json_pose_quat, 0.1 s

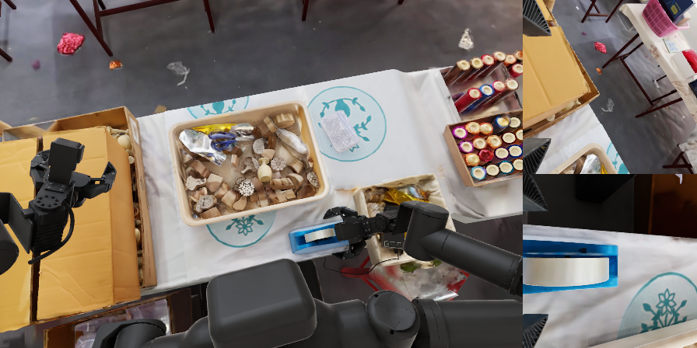R 197 -238 62, -2 52 -85, 100 4 0, 108. L 443 347 406, 74 6 -67, -29 -87 -40, 107. Camera 142 -19 1119, 26 -4 -96, -16 -99 0
{"right": {"position": [0.197, -0.238, 0.062], "rotation": [0.196, -0.665, -0.695, -0.190], "gripper": 0.108}, "left": {"position": [0.443, 0.347, 0.406], "rotation": [0.129, -0.888, 0.220, -0.384], "gripper": 0.107}}

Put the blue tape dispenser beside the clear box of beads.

{"right": {"position": [0.195, -0.234, 0.053], "rotation": [0.198, -0.665, -0.695, -0.187]}, "left": {"gripper": 0.108}}
